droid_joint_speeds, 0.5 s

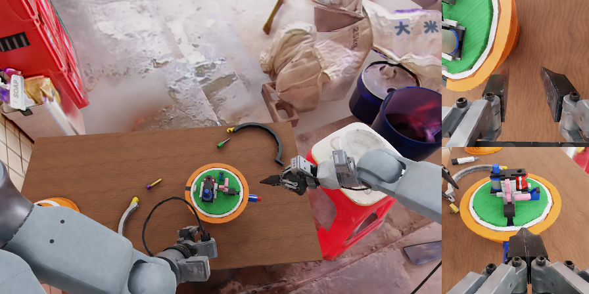R joints -147 -21 86 102 63 9 -39, 426 -112 602, 16 86 -49, 98 -18 1, 0. L joints 129 58 -56 -145 -79 26 -50, 311 72 545, 52 -28 -80, -85 -10 -52, 31. Camera 103 31 1381, 50 -4 -87, -8 -100 0

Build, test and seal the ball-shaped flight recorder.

[0.00, 0.00, 0.00, 0.00, 0.00, 0.00, 0.00, 1.00, 0.43, -0.36, 0.33, 0.04, 0.57, -0.59, -0.33, 0.70]
